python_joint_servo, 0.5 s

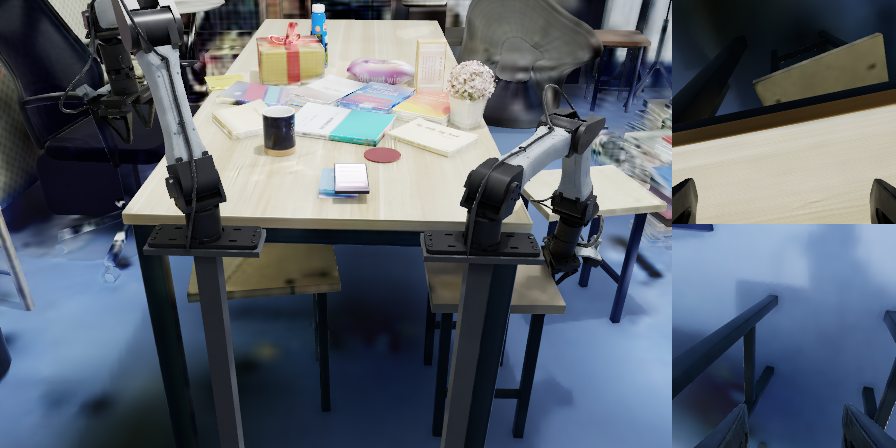R joints -40 175 106 -10 -8 45, 372 -535 -306, 23 -1 -97, -97 -10 -22, 46. L joints 38 114 96 -74 4 -40, 302 467 98, 2 -9 -100, 98 -21 3, 84. Camera -930 -32 580, 87 4 -50, 5 -100 0
right.servo_j([-0.699, 3.060, 1.850, -0.179, -0.143, 0.785])
right.gripper.move(0.046)
left.servo_j([0.659, 1.997, 1.680, -1.296, 0.076, -0.701])
left.gripper.move(0.084)

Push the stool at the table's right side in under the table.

right.servo_j([-0.588, 3.007, 1.687, -0.143, -0.126, 0.881])
right.gripper.move(0.045)
left.servo_j([0.567, 1.806, 1.556, -1.337, 0.005, -0.658])
left.gripper.move(0.086)
